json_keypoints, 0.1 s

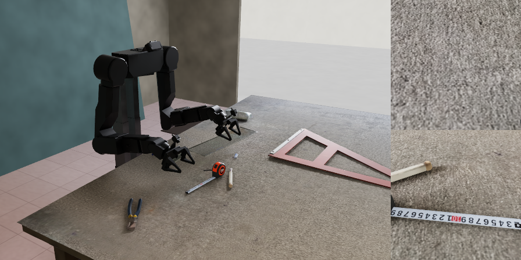R 444 -229 69, 93 0 -36, 0 -100 0, 99. L 435 223 63, 76 -1 -65, 0 -100 2, 99. Camera 1326 -1475 791, -52 78 -34, 83 56 0
{"right": {"points": [332.0, -229.3, 112.5, 443.9, -169.5, 69.1, 443.9, -288.9, 69.0]}, "left": {"points": [343.1, 224.2, 140.5, 435.0, 163.5, 64.3, 434.5, 282.4, 61.8]}}

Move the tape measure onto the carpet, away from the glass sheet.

{"left": {"points": [343.6, 226.0, 147.7, 434.1, 163.1, 71.5, 436.5, 282.1, 69.1]}}
